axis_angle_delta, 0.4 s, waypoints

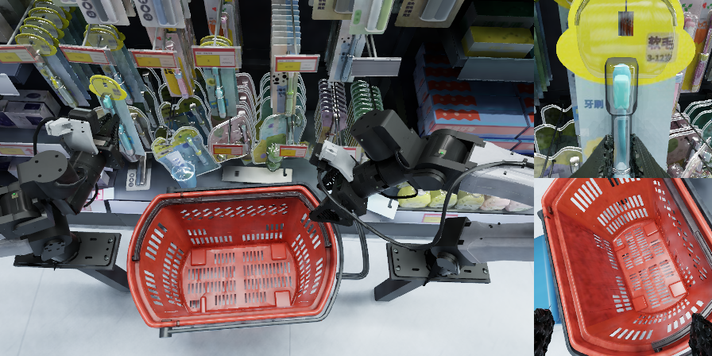R 74 -127 566, -9 67 -74, 90 -26 -35, 82. L 210 283 616, 98 -19 -7, -18 -98 5, 13. Camera -206 -25 1222, 45 0 -90, 3 -100 2

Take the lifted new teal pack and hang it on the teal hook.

right position: -1.2 -2.9 0.1; rotation: -0.99 -0.05 0.10 5.9; gripper: 8.2
left position: 1.1 0.8 0.6; rotation: 0.55 0.24 0.80 5.8; gripper: 0.0
